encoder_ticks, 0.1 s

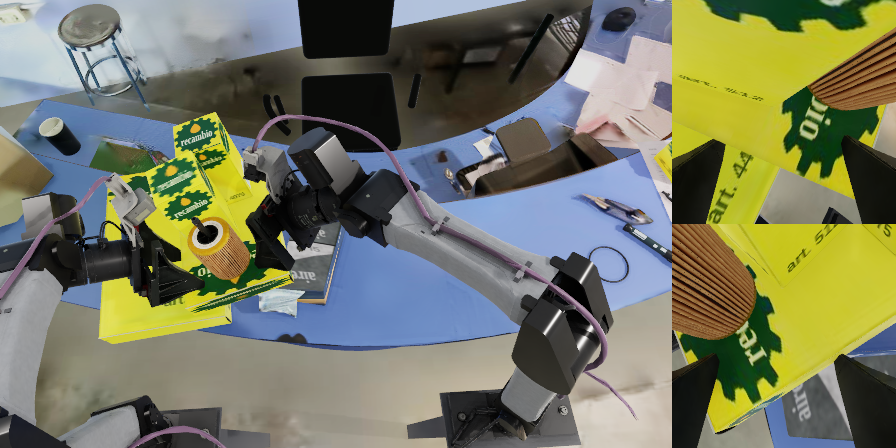R joints 45 103 89 -29 -30 1, 272 83 192, 9 80 -59, 86 -36 -35, 87. L joints 13 74 56 -57 62 43, 244 222 173, 32 -83 -46, -73 -52 44, 87. Camera -25 -16 852, 44 -1 -90, -6 -100 -2
2560,3222,3059,1724,1704,2058,87,2193,2886,2685,1401,2750,2535,87

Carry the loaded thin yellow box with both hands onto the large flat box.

2616,3286,3134,1749,1692,2093,87,2252,2961,2732,1292,2872,2756,87
